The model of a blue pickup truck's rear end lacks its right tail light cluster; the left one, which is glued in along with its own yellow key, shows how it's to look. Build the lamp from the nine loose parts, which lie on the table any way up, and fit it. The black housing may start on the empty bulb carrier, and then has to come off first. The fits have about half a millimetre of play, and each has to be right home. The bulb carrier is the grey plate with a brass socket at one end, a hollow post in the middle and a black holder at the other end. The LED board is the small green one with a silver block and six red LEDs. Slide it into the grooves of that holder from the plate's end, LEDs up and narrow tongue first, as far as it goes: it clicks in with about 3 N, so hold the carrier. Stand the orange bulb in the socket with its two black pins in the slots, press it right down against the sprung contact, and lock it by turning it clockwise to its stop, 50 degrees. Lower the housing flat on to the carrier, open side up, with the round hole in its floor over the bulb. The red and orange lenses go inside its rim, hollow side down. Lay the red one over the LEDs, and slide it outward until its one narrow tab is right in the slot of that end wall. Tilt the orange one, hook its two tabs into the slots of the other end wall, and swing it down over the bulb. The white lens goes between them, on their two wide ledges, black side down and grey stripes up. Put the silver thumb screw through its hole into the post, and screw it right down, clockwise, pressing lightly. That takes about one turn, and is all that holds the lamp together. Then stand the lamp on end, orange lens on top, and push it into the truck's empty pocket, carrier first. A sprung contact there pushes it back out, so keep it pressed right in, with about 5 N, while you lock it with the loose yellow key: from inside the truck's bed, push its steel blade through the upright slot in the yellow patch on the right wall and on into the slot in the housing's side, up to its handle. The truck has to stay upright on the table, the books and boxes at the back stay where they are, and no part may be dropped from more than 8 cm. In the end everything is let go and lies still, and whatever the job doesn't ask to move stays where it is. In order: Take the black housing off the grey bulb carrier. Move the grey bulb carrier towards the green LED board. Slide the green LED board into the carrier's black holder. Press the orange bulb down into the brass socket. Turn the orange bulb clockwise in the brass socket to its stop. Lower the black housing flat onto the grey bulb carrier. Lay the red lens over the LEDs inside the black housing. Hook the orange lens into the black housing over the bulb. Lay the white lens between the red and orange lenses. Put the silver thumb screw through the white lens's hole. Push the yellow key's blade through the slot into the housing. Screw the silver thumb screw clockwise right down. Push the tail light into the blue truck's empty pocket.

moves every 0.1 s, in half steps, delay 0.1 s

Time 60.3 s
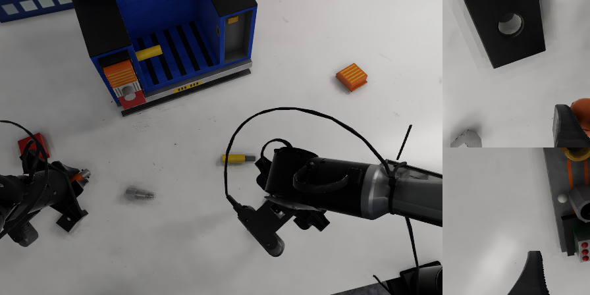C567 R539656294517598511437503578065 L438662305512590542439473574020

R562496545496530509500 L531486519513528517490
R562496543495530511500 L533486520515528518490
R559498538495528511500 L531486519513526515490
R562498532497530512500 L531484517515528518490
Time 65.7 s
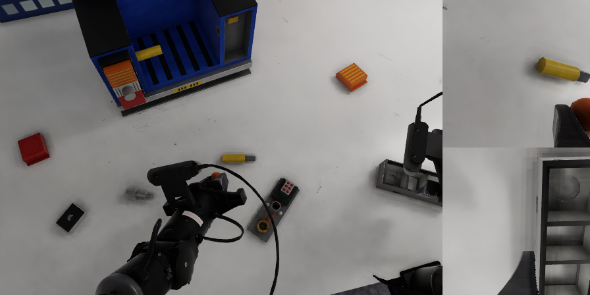C567 R599656303500600499530501595071 L506655301532565569590456500020

L545492463524532522490
L543492462523532524490
L542492460524532522490
L538492459524532522490
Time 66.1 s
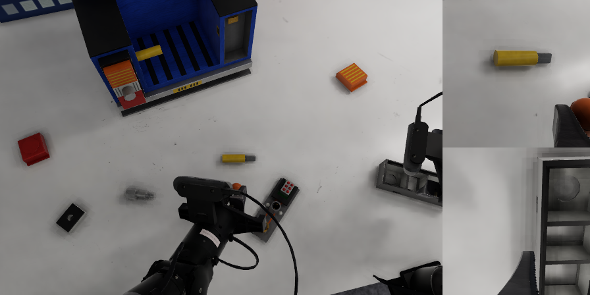C567 R599656303500600499530501595071 L515653296539560570592469475020

L536494457526530522490
L537494455526530522490
L537494455528530523490
L530498458524528520490
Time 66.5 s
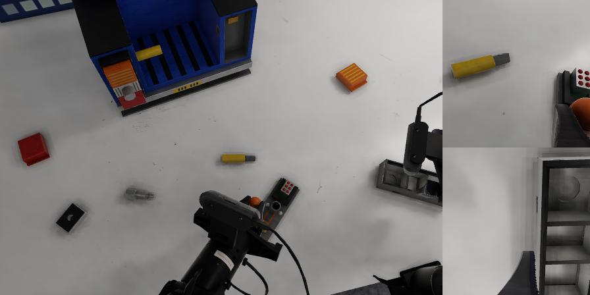C567 R599656303500600499530501595071 L522651289546554570587486454020

L519502469517518514490
L509518479510510510490
L503530486505506507490
L500538490503504507490
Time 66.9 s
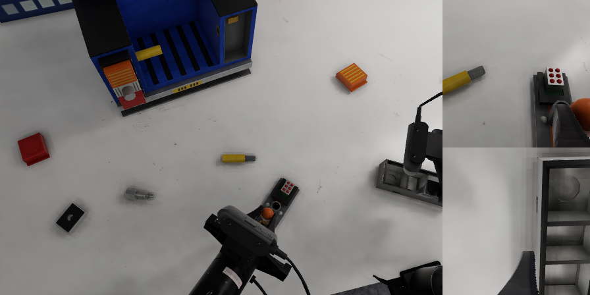C567 R599656303500600499530501595071 L526651284550549571582498443020

L500536490
L500532490502502502490
L498524491
L497524495
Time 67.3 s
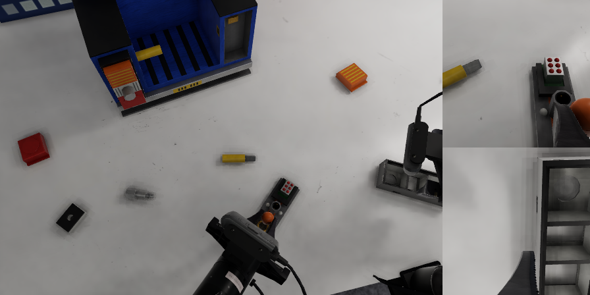C567 R599656303500600499530501595071 L527654283551549571581500441020

L497526495
L495530497
L495526497
L495520497
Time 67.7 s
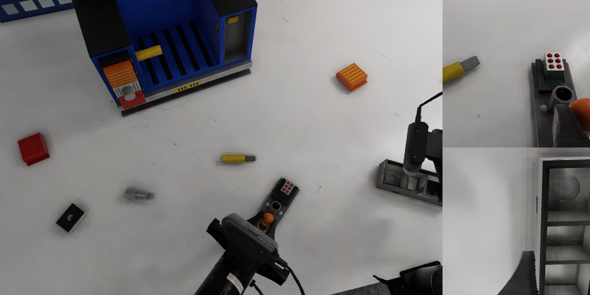C567 R599656303500600499530501595071 L527656283551548571581501441020

L493516496
L493514496
L493514496
L495512497
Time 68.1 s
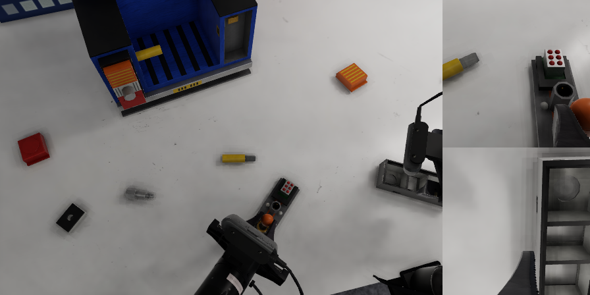C567 R599656303500600499530501595071 L527657283551549571581500441020

L497506497
hold
hold
hold
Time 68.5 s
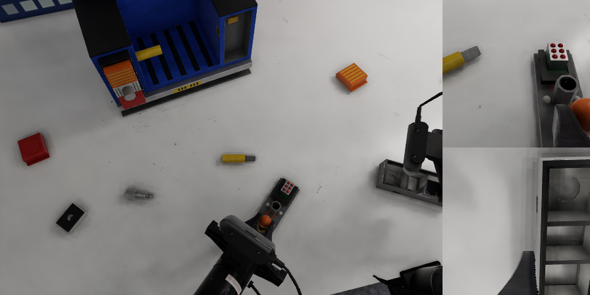C567 R599656303500600499530501595071 L526658283550550571581500442020

hold
L500502498498506502490
L501502496498510502490
L501506496498510502490
L501508496498508502490
L500506498
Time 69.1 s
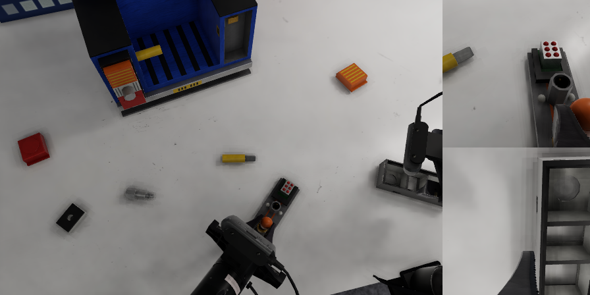C567 R599656303500600499530501595071 L527659282554550568578501438020

L498504500
L496504501
L496504501
L498504502
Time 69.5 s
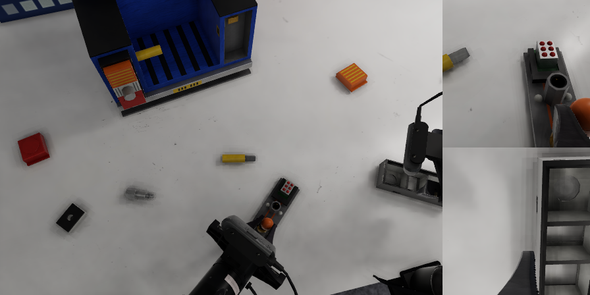C567 R599656303500600499530501595071 L527659282555550567578500437020

L498504500
L498504500
hold
hold
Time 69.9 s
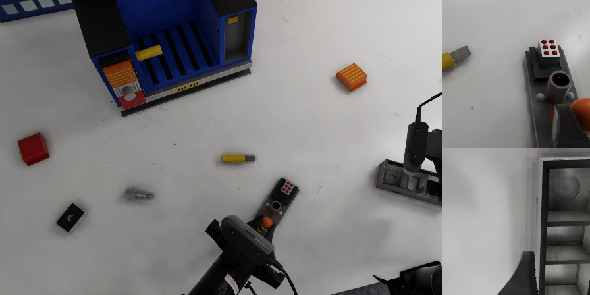C567 R599656303500600499530501595071 L527659282554550567578500437020

hold
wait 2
L498500500498498502490
L500504500
L500504502500498500490
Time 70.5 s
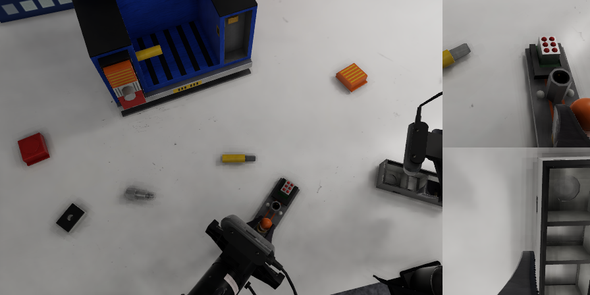C567 R599656303500600499530501595071 L526660282554552566578500437020

L501506504
L499512506
L499512504
L500510502
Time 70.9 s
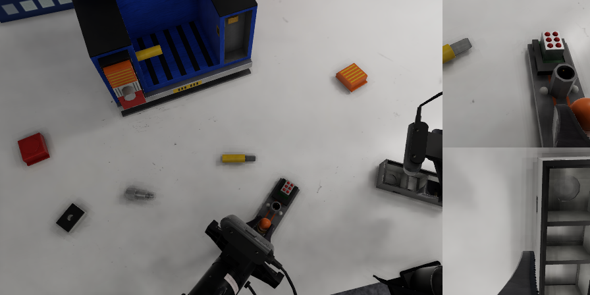C567 R599656303500600499530501595071 L526661282553552567578500438020

L500508502
L500510502
L500508502
L500504500
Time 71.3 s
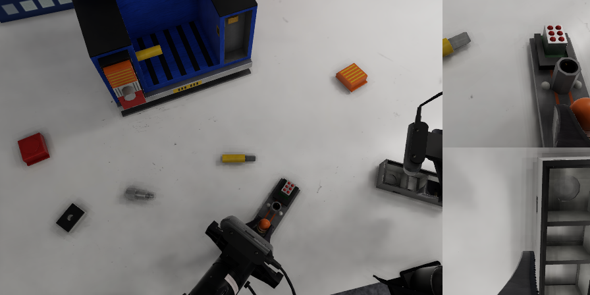C567 R599656303500600499530501595071 L526663282554551567578500438020

hold
hold
hold
hold
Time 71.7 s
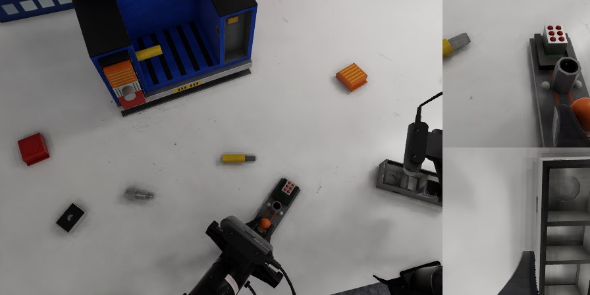C567 R599656303500600499530501595071 L526663282554551567578500438020

hold
hold
L500506498
L500512498
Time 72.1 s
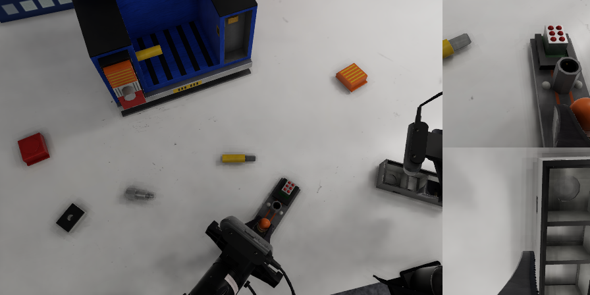C567 R599656303500600499530501595071 L526663282554551568578500438020

L500514498
L500516498
L498520498
L499526496
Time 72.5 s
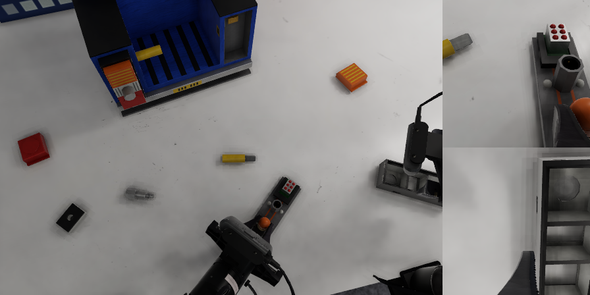C567 R599656303500600499530501595071 L527664283554548569579500438020

L497524495495502505490
L495524493494502507490
L494524490492502507490
L494524490492502507490
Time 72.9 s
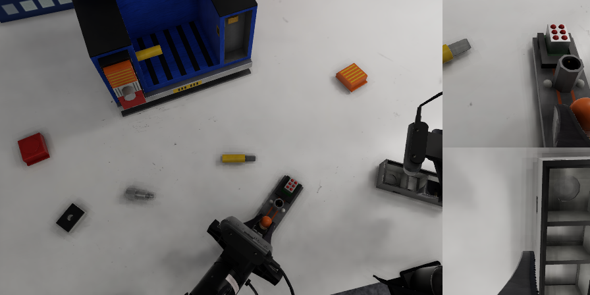C567 R599656303500600499530501595071 L527664283555547569578500438020

L494524490492500508490
L494524490492500508490
L493524492492500508490
L495522493492500507490
L495524493494500507490
L495528493494500507490
L495528493492500507490
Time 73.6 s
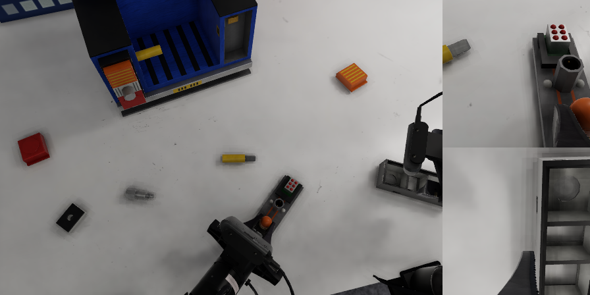C567 R599656303500600499530501595071 L527664284555546570578500438020

L493528492492500507490
L494528490492514508490
L494528490492528508490
L495528487492538508490
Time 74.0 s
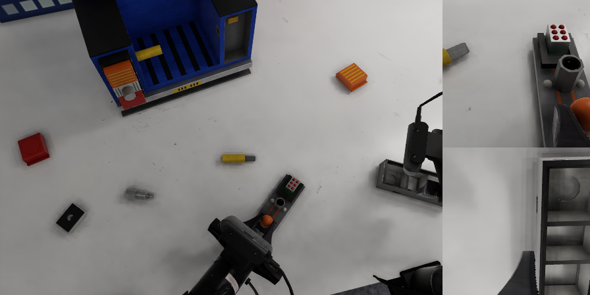C567 R599656303500600499530501595071 L528664284559545567575500434020

L495526485492542508490
L492526482492542508490
L490526481492544510490
L489526483493542511490
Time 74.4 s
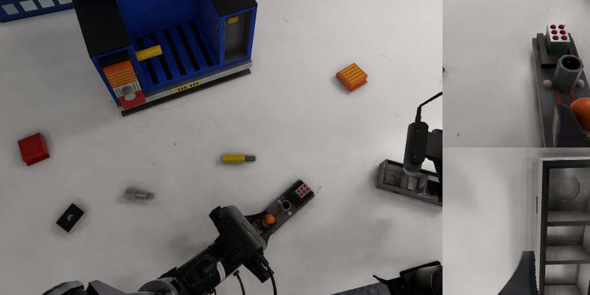C567 R599656303500600499530501595071 L529664284572544553560500420020

L491528484493542511490
L491528484493542513490
L490528488493542513490
L490530488495542513490
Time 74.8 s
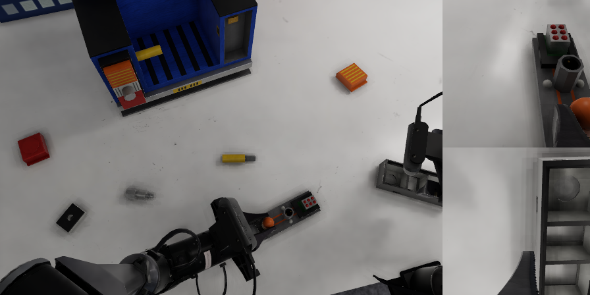C567 R599656303500600499530501595071 L528664282583545532536500407020

L490528490495542511490
L488528489495542511490
L488528491495542513490
L488528491497540512490
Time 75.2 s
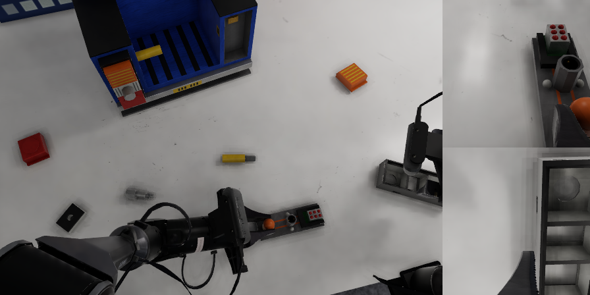C567 R599656303500600499530501595071 L529664281589545511513500401020

L487528493497540512490
L487528493497540512490
L487528495497540512490
L489528495497526512490
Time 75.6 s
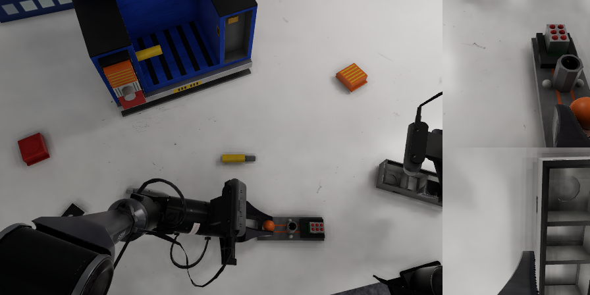C567 R599656303500600499530501595071 L528664280589545490489500401020

L490528498497512512490
L490528500499502512490
L490528500500500510490
L491528502498500510490
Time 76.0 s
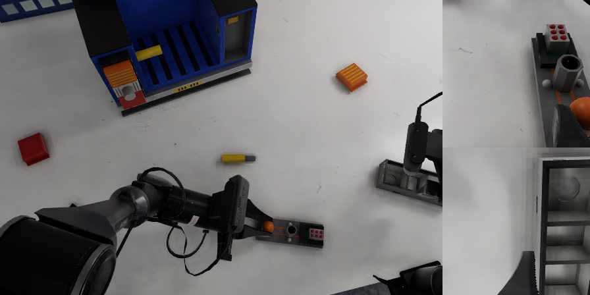C567 R599656303500600499530501595071 L528664280588545485483500401020

L491526502500500510490
L492526500500500510490
L491528502500498510490
L491528502500498510490
L489528502500498510490
L491532502500498510490
L492536500500498510490
L492534500500498510490
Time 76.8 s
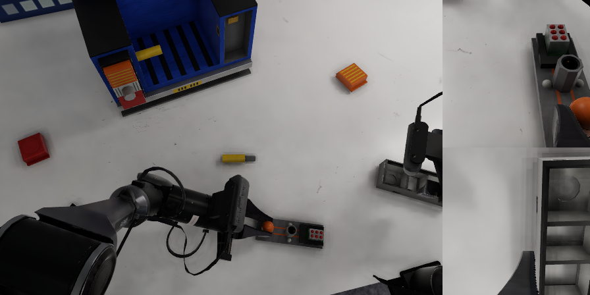C567 R599656303500600499530501595071 L528664280588545484483500402020

L489534502499498512490
L492536510499510512490
L496536518502516509490
L495536515502512509490
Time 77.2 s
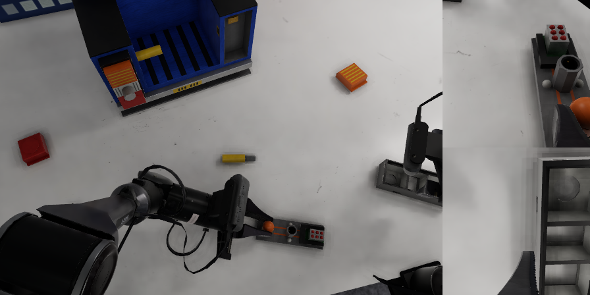C567 R599656303500600499530501595071 L528664280588543479477500403020

L493536513502504511490
L492536510503498513490
L491536512503496513490
L491536512503496513490
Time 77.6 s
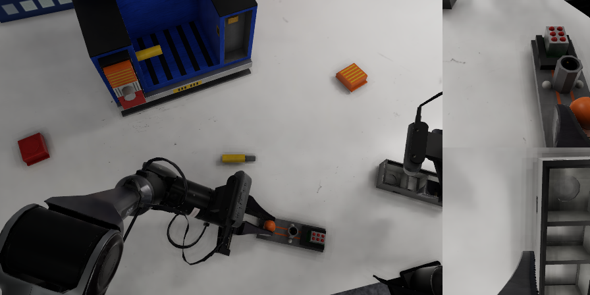C567 R599656303500600499530501595071 L529664280588542477474500403020

L489536512503496513490
L491536512503496513490
L491536512503496513490
L491536512503496513490
L491534512503496513490
L491532512503496513490
L491532512503496513490
L492534510503496513490
L491534512503496513518
L491534512503496513518
L492526510504496511512
L499504506
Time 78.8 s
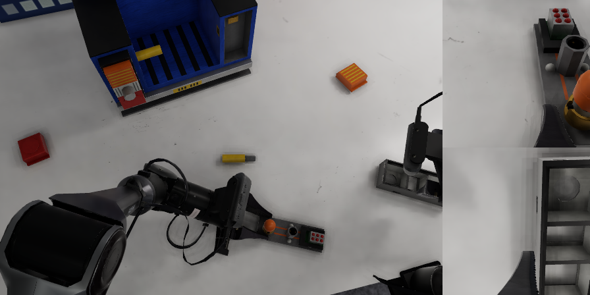C567 R599656303500600499530501595071 L528668281586546477475499403037

L499502506
L499502506
L499502506
L499502504
L499502506
L479480512506496501500
L464458515509488498500
L469460511509490498500
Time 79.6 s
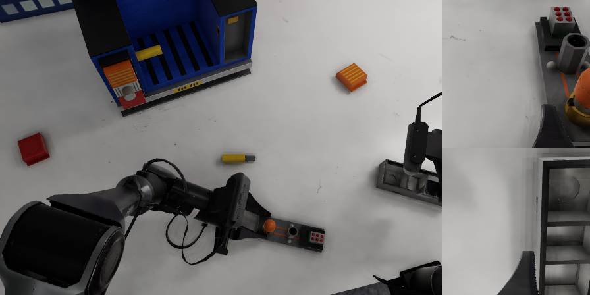C567 R599656303500600499530501595071 L525668282585549482479500402037

L485466505506496493500
L500470498504502491500
L505470495504504491500
L508470493502504490500
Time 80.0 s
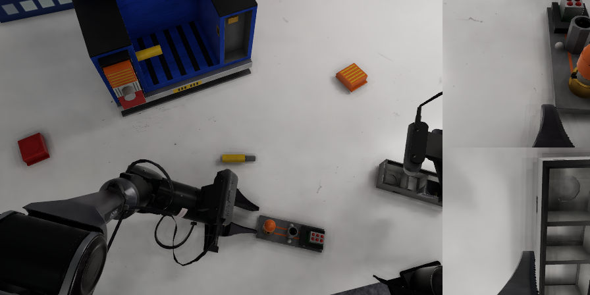C567 R599656303500600499530501595071 L522667284585551486482501402037

L508470493502504490500
L508474493502504490500
L508480493502504492500
L505486497
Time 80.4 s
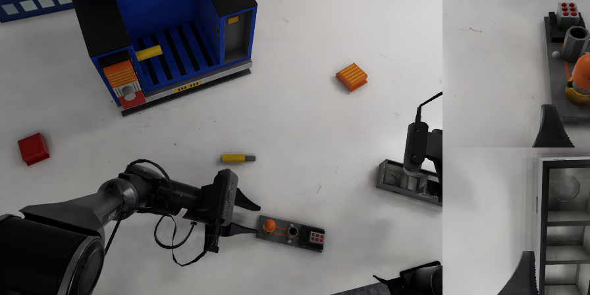C567 R599656303500600499530501595071 L522665283586548485481503402037

L502494498
hold
hold
hold
